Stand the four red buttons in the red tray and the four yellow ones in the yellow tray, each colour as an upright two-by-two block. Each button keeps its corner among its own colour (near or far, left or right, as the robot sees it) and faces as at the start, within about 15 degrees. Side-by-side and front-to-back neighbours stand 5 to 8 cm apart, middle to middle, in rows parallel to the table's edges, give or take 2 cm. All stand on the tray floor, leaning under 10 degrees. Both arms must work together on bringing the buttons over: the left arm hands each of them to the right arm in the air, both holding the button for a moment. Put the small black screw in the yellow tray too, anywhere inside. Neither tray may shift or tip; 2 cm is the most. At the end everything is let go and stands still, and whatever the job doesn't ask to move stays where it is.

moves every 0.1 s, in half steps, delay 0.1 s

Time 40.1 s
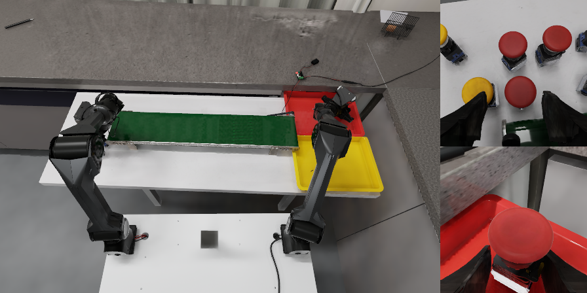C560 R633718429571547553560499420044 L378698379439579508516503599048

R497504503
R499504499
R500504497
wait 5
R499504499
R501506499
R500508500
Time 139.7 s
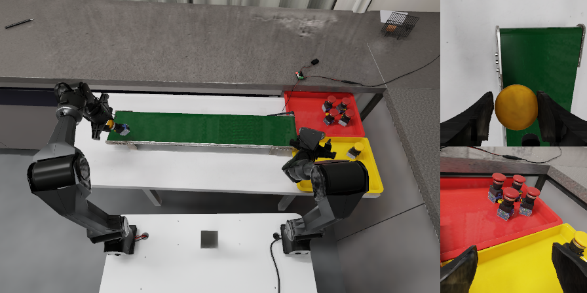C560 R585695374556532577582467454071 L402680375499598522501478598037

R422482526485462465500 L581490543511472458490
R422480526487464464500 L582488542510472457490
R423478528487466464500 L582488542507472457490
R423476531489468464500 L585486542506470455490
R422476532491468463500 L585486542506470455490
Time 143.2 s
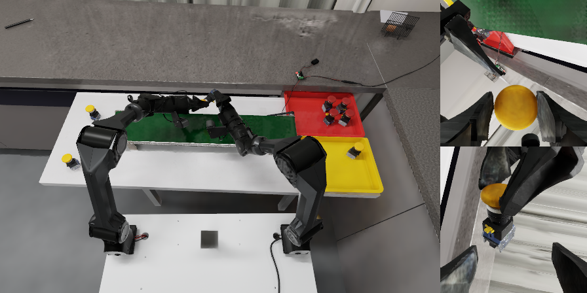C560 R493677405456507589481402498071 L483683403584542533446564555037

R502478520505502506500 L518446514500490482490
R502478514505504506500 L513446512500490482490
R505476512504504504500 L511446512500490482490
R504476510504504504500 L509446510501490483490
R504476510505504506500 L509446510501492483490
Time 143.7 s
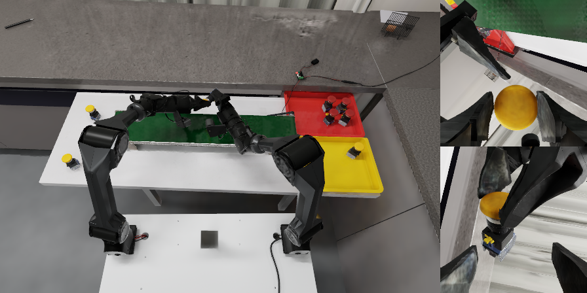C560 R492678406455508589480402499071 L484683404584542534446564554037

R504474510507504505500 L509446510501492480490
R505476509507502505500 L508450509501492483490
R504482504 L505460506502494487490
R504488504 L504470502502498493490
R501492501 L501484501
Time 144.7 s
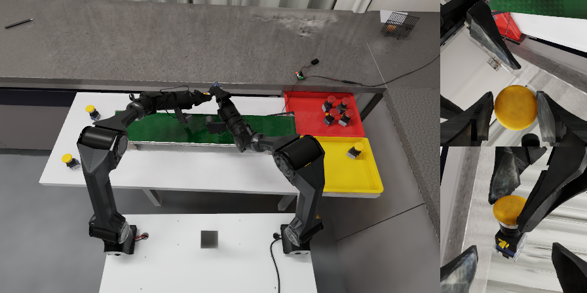C560 R493674408456504590483402496071 L485677405585536537448568552037

hold
hold
hold
R496500511
R493500522499502499500
R488504538
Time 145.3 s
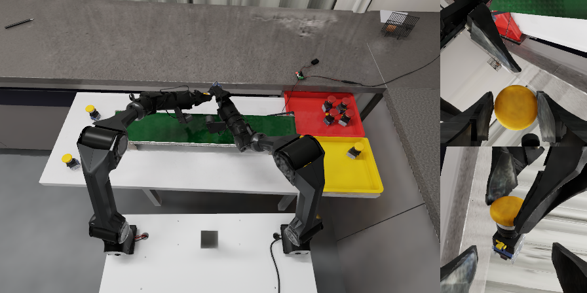C560 R492673409456502590484402494071 L485677405586536537449568553037

R483514544493500495500
R486518542493500495500
R487518533495500494500
R489514523496500496500
R490512516
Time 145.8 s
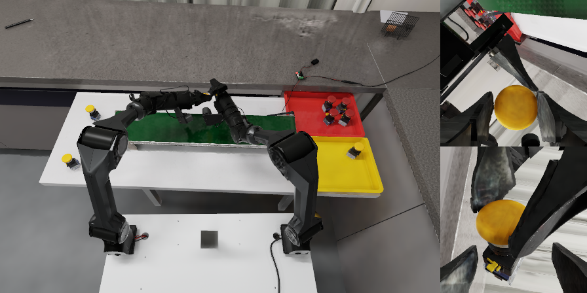C560 R489674417457504590483402496071 L485677405586536537449568553037

R494510511
R498508507
R500506503497500497460
R499506501497500497460
R499506501497500497460
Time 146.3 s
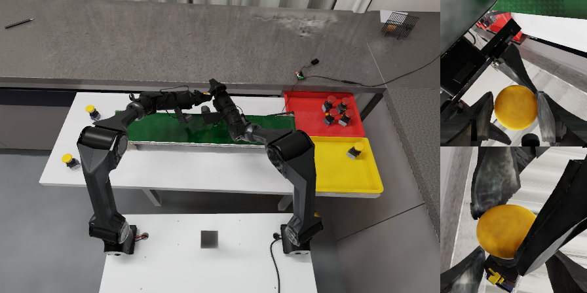C560 R489675419457505590483402497042 L485676405586536537449568553037

R497498500500500497471 L500504500
R499498499499500499471 L500504500
R499498499499500499471 L500504500
L500504500500500500514
L501504501500500500512
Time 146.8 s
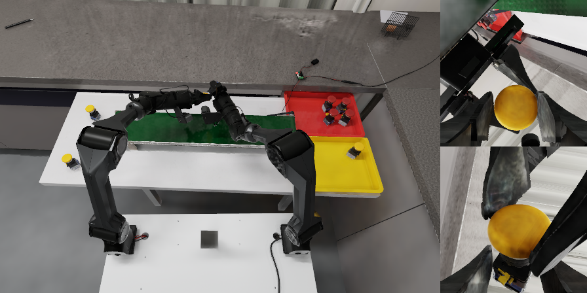C560 R489675419457506590482402498042 L485676405586536537449568553040

L503504500500500500508
R501494499 L501504499
R501492499 L501504499
R500492500
R500494500 L490500495
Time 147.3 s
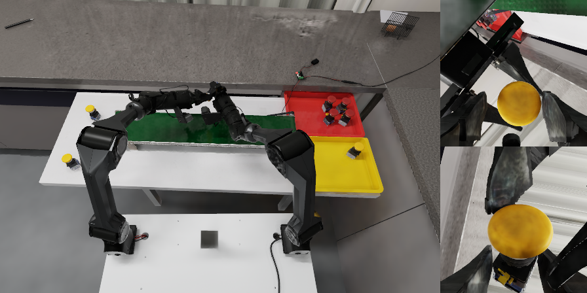C560 R489676419457507590480402498042 L485676405586535537449568553048

R500494500 L478496490
R509496495 L460488482
R518498490 L446478475
R537506475498506504490 L436476476504500504500
R556514464495510507490 L435482478505502509500
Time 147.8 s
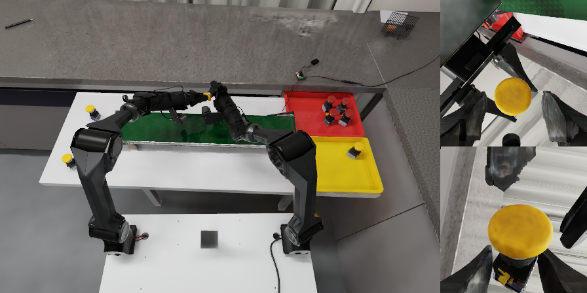C560 R491675417457506590482402498042 L479673402586535538449568553048

R571520459489522512490 L434492483510504520500
R578520461487530519490 L434498486512506529500
R579520460486534523490 L434506492515506535508
R575524458484532522490 L435508496515506538508
R569526455484530522490 L433508503515506538500
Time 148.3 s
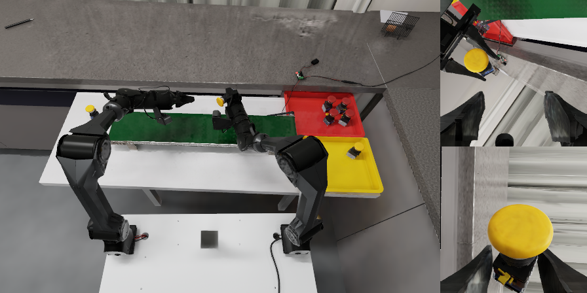C560 R506676408475508597497400508042 L467672399581546537442554561055

R569530455484530525490 L432508507518508538500
R569532455486530526490 L431508510516508536500
R569532455486528526490 L431510513518508538500
R568534453487526525490 L430512514516506539500
R565536453487524525490 L427512517517508541500
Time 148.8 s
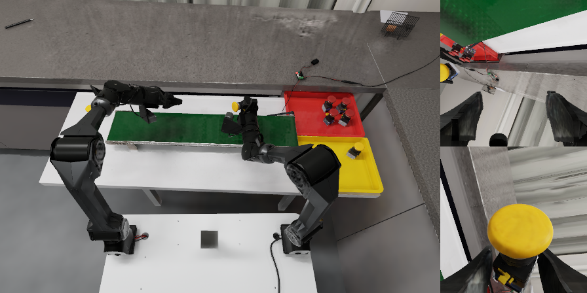C560 R522677399496513599521403513042 L455673399572560535438533571055

R564538454487524525490 L425512518516508539500
R564540454487522525490 L424514519517508541500
R564542454487522525490 L424516522516508539500
R561542454489522523490 L424518522516508539500
R561544454490522525490 L421520525516508539500
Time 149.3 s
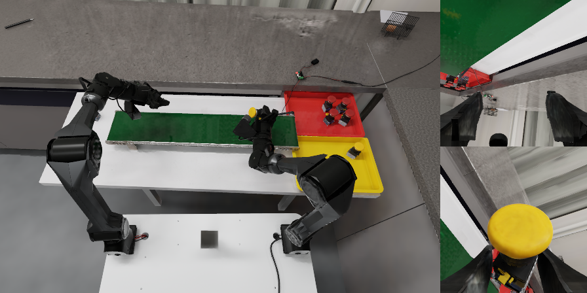C560 R537678389513518598545411510042 L444673400560572535441511580055

R562544456490520525490 L418524525515510541500
R562546456491520524490 L418526525515510541500
R562546456490520522490 L416524526513510542500
R564546457490520522490 L416524526514510543500
R564546457493520522490 L415524527514512543500
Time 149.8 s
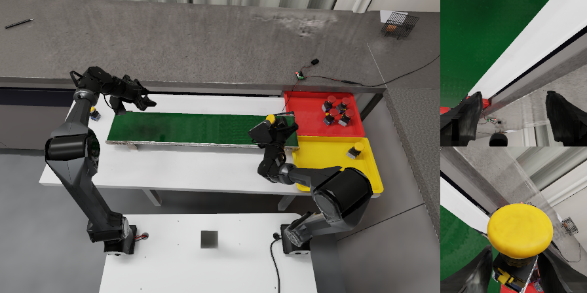C560 R552680379527522594565424499042 L432674401547581534451492587055

R564548457493520522490 L413524529514512543500
R562550456492518521490 L410522528513512542500
R562548456492518521490 L410520528513512542500
R561550457492518521490 L409520527514514543500
R558554457490518522490 L409520527513514545500
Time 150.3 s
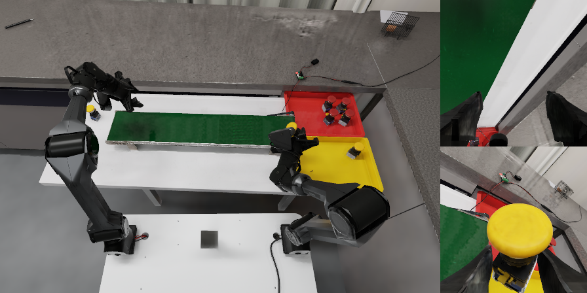C560 R567682369539525589579441482042 L420677402533588534466478591055

R558556457490518522490 L406518527511516546500
R556556458492518521490 L405518528511516546500
R556556458490518519490 L405516528511516546500
R556554458490518519490 L403514527510516547500
R555554459490516519490 L402514528510516547500
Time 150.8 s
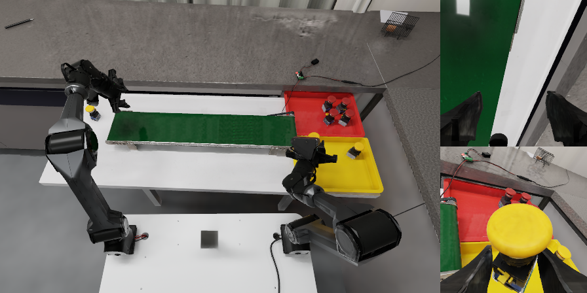C560 R582685359552528581583460461042 L407680404517593533485469594055

R552556462490516519490 L401512526508516549500
R550558463490514519490 L401510526508518549500
R552560468490516519490 L399510528507518550500
R554562471490516519490 L398508526505518551500
R555568478489516521490 L396506528505518551500
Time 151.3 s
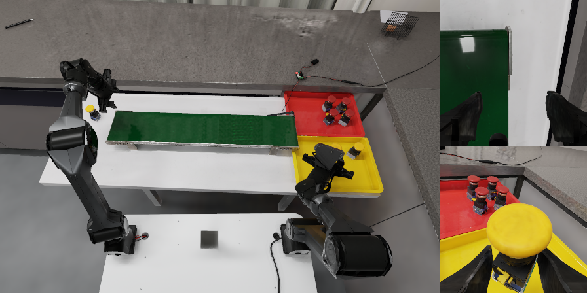C560 R597687351563531571578477441042 L395683406501595531506469595055

R556574482487518522490 L396506528504518553500
R557584489489520523490 L396506528504516553500
R560586495490522525490 L396504528502516554500
R563582505493524522490 L398504529504516555500
R566576514496526520490 L397504532502518557500
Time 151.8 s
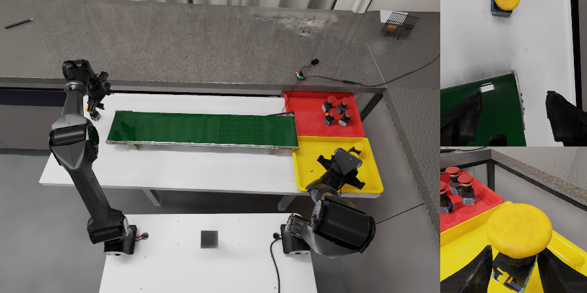C560 R611696348571538559567490426042 L383687406483595526523478595055

R565578520496528520490 L399504533502518557500
R564580521497530518490 L402504534499518557500
R561584521496530517490 L406504532499518557500
R557582519495528515490 L412504533499518557500
R538568509492518512490 L427494532503516548500
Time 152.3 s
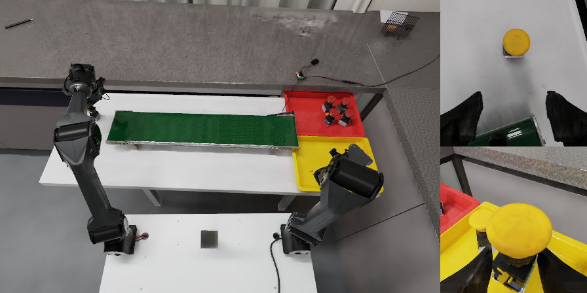C560 R625705354579542545550500413042 L370693408464591521534492594055

R529566506492510509490 L437494532502514544500
R524568503490504506490 L446496532502514541500
R521564503490500506490 L448494532503514540500
R514562504488496505490 L451492532508514536500
R507558502488496505490 L456490531509514532500
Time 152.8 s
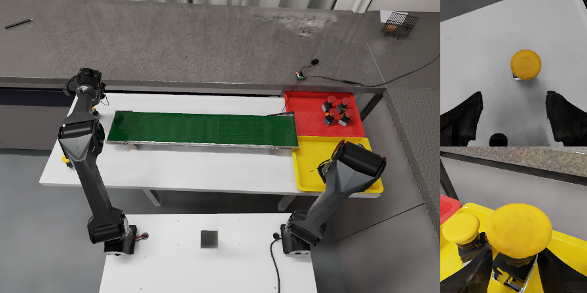C560 R631711356580543541545501411042 L365698409453586517537502593055

R504556499490496504490 L459490529507512529500
R502550496491498505490 L462488526507512526500
R499550496491498505490 L464488526506514524500
R496550496491498505490 L466486528507514523500
R495548494491496505490 L464486526507514523500
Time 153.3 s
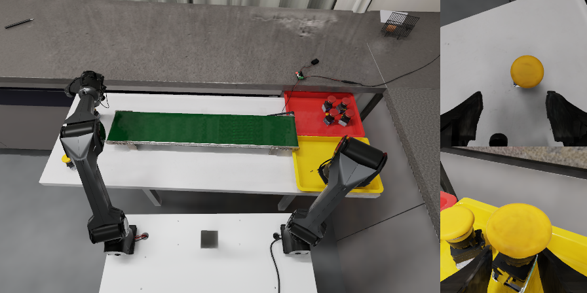C560 R632715357580543541545501411042 L364701409451585517537503593055

R495546494491496505490 L466482525507514523500
R496544493491498505490 L466478525507512523500
R495542491488498505490 L467476523507512523500
R495538491488498505490 L467474523507512523500
R495536491490498504490 L467472523508514525500
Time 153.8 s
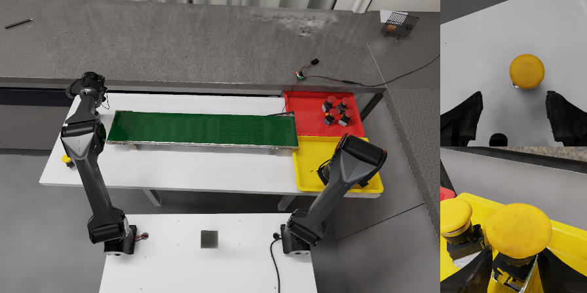C560 R632717357580543542545501411042 L364703409451585517537503593055

R494536490491498505490 L467470523507514523500
R494534490491498505490 L470474521507512520500
R492534491490498506490 L478478514505508517500
R495528491491498505490 L481482509503506513500
R496520493493500504490 L489488502501504507500
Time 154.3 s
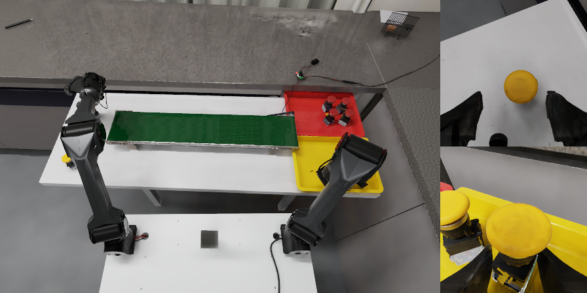C560 R632719356580545541546500411042 L360701412445580522542504591055

R495514494 L494492500
R496508496 L497494500
R497506497 L497494500
R497504497 L499494499
R497504497 L500494500
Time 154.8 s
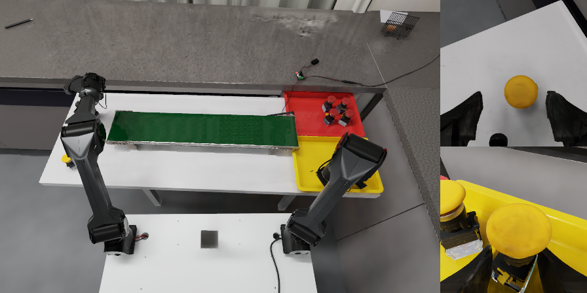C560 R632721356579546540546499411042 L360700412444580523542504591055

L500496500
hold
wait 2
R499504499 L497508503
R499506499 L493516504
R500506500 L490526506
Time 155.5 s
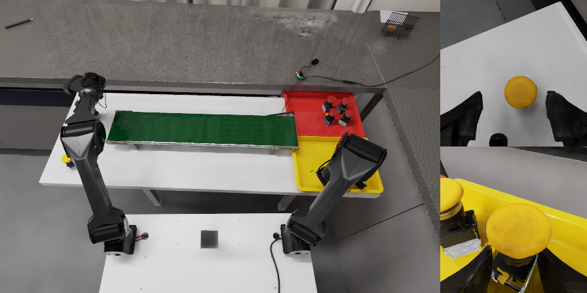C560 R632721356579546540546498411042 L360700413444580523543504590055

R499506499 L485532508
R499506499 L484536506
R499506499 L484532503
R499506499 L486528505
R499504499 L486526505
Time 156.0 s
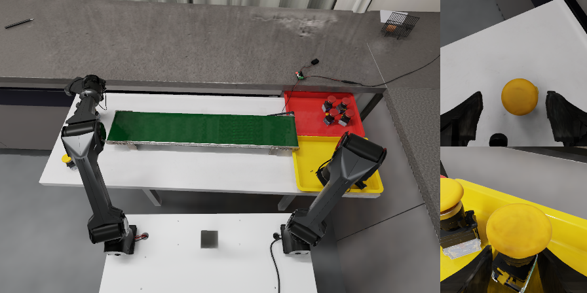C560 R632721356580546540546498411042 L358704414444580523544504590055

R499504499 L487524503
R497504500 L488520505
R497504500 L490518504
R497504500 L491514502
R499504499 L491510502
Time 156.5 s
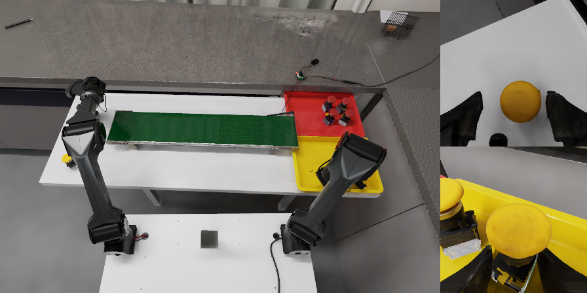C560 R632721356580546540546498411042 L357707414444580523544505590055

L493510501
R499504499 L493510501
L493508501
L493508501
L494506500
L499504501
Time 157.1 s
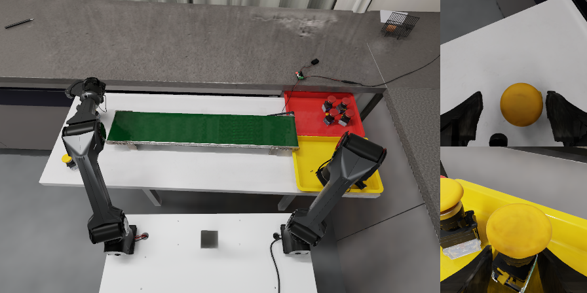C560 R632721356580546540546498411042 L356708414444580523543504590055

hold
hold
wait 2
L502498509
L503496516
L504498507
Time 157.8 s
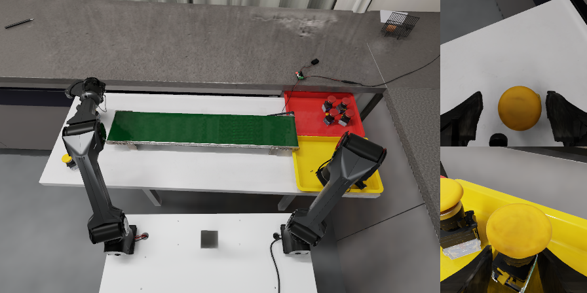C560 R632721356580546540546498411042 L356707416444579524543503590055

L506502495
R499502501500498500516 L505504490496500498467
R499502501500498500516 L506504492496500498467
R499500501500498500512 L508506491496500498481
R508482506505500493500 L508506491496500498486
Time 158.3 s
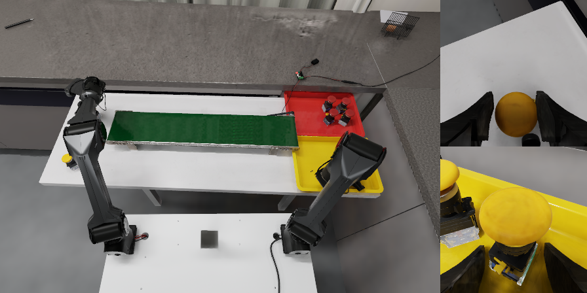C560 R630724355578549540546498411056 L356707416443579525543502590036

R508482506503500495500 L508504491496500498486
R508484506503500495500 L506504492496500498486
R508474506503500495500 L505492493
R507464505 L503480495
R496462498 L502456496
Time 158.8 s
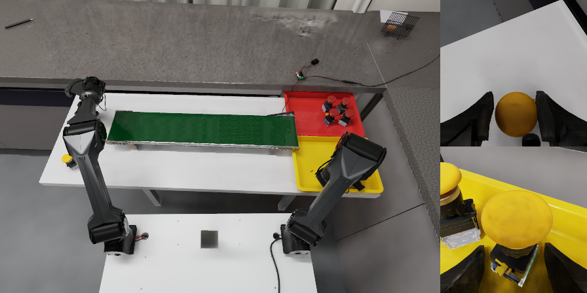C560 R631722356578548541547498412056 L356707416444579524543504590036

R486466491 L501432499
R466462479 L505414503507500496490
R452456473 L508404506513500491490
R445450471499496499500 L519408507520498480490
R442452471497490497500 L528414505523496472490
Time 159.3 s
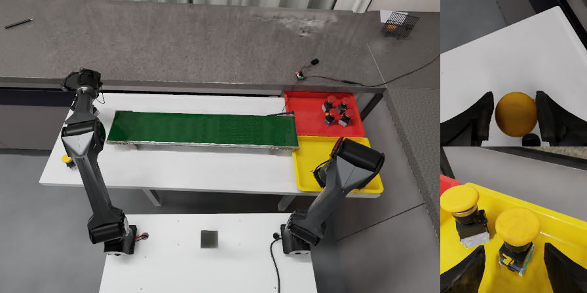C560 R624713352579546541547498412056 L358695415448582524542501591036

R436456479496478493500 L540424502526494466490
R433460487494470490500 L549432502526492463490
R429464498491464487516 L559442504526490463490
R424468508488460484516 L568454504525488462490
R423472515487458482507 L572466503524484460490
